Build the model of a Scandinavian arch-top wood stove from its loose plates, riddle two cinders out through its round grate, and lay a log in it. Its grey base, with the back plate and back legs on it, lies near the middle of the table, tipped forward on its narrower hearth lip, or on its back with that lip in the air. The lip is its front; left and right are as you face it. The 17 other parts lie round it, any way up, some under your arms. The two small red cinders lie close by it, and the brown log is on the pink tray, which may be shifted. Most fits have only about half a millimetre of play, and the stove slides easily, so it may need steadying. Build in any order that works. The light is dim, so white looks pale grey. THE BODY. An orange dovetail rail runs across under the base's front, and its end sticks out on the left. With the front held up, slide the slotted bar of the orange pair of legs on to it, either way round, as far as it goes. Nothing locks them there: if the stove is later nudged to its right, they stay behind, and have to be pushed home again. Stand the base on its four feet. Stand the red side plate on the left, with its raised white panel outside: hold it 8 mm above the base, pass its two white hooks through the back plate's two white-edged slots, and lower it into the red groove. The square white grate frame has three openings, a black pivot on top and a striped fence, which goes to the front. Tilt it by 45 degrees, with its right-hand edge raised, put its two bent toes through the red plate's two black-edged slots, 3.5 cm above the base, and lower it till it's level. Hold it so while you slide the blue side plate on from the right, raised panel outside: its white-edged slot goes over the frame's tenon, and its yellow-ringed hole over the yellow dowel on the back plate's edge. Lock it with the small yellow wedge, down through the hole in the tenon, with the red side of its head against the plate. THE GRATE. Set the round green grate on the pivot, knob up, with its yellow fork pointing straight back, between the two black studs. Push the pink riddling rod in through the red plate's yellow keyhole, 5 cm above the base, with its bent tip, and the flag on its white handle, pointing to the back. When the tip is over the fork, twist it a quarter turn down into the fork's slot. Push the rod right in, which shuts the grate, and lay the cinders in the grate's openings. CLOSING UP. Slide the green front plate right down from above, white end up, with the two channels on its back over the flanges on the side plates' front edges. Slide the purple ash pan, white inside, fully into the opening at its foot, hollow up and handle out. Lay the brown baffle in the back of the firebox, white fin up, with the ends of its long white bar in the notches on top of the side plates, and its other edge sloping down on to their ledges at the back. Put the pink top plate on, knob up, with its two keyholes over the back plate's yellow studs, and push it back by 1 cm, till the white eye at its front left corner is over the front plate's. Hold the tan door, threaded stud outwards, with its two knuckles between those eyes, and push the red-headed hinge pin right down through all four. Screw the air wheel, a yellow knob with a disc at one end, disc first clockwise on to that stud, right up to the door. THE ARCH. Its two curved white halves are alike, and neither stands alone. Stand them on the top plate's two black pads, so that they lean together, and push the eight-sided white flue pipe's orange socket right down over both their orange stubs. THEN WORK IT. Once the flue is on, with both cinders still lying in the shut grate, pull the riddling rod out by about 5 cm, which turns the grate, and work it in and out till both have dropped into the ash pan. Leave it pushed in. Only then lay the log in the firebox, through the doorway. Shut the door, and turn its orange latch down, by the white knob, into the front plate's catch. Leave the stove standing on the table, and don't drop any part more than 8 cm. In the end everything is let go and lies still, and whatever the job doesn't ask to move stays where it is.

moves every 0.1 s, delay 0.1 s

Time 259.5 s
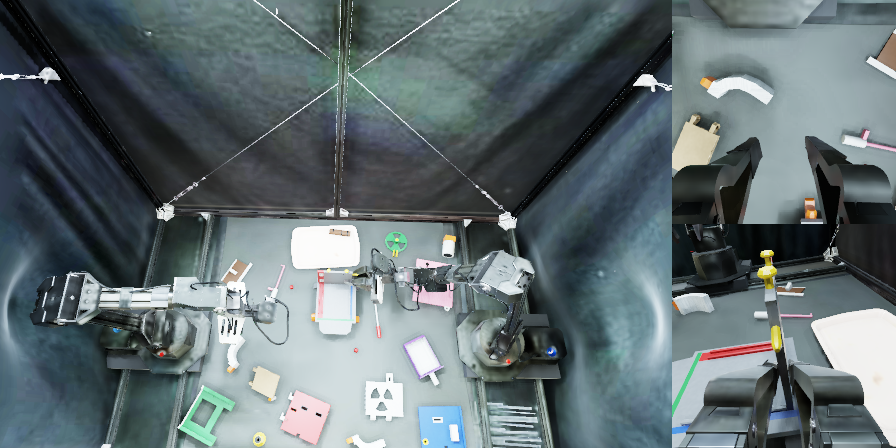C564 R512796346405531505490487401007 L440780315498600499504501600034

R500502490499498500494 L502499500
R500501490 L502499500
R500501491 L502499500
R500501491
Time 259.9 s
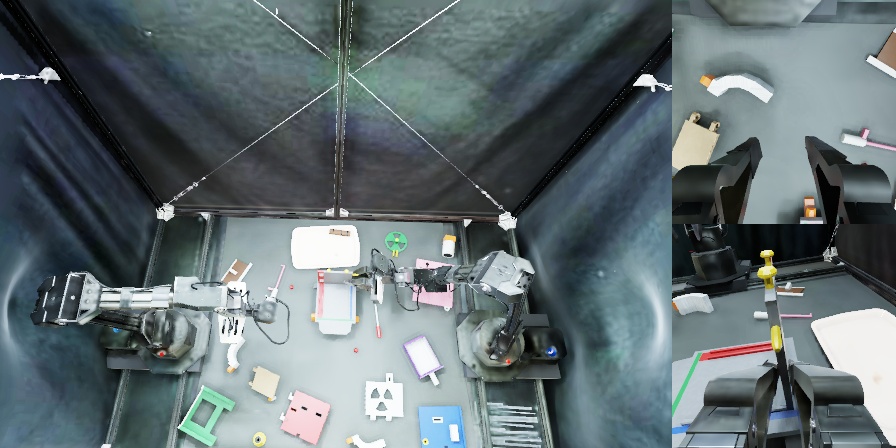C564 R512796346405531506490487401007 L440780315498600499504501600034

R500501491
R500501491
R500501491
R500501491
R500501491
R500501492
R499501493
R499501494
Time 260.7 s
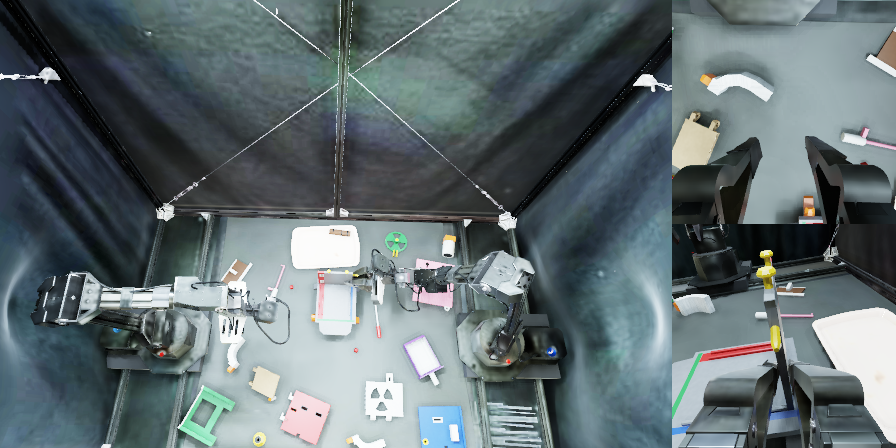C564 R512796345405530505490486402007 L440779315498600499504501600034

R499501494
R499501494
R499501494
R499501494
R499500494
R499501494
R499501494
R498500497
R499499501501500500494
R498497503
R498497506501501501494
R498497506
R499497505
R500499502
R501501500500500500494
R501501500
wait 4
R500501501500500500518
R500501501500500500518
R500499501500500500513
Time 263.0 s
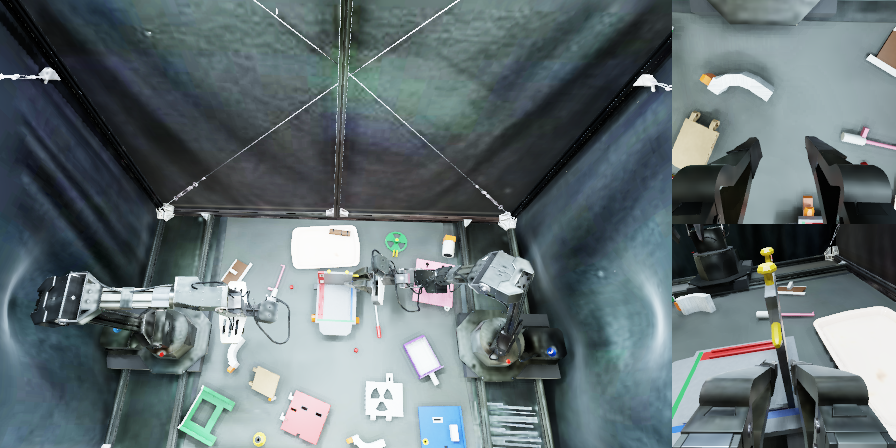C564 R512797344405531504491485402022 L440779315498600499504501600034

R499496504
R499495505
R498495506
R498495506
R498495506
R499495506
R498494506
R498494506
R498494506
R499495507
R499495506
R498495506
R498494506
R498494506
R498495506
R498495506
R499495506
R498495506
R498495506
R498495506
R498495506
R498495506
R498495506
R499495506
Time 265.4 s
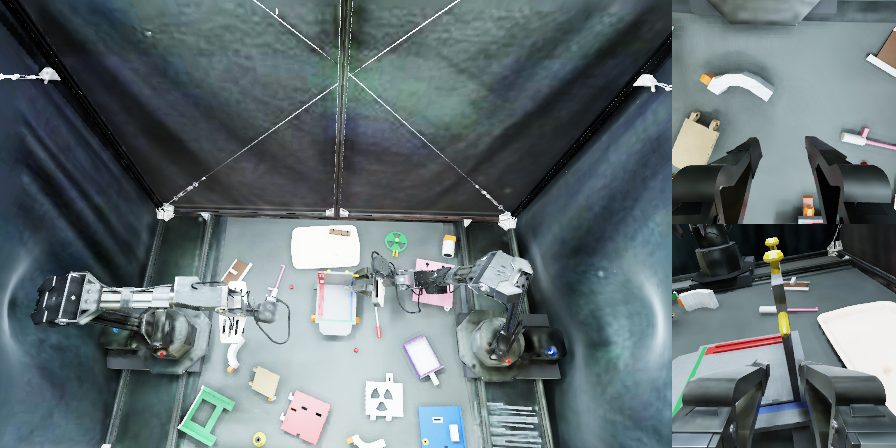C564 R512797344405532504491485402023 L440779315498600499504501600034

R500497504
R500496503
R500497504
R505495503
R511493503
R520491501
R526488501
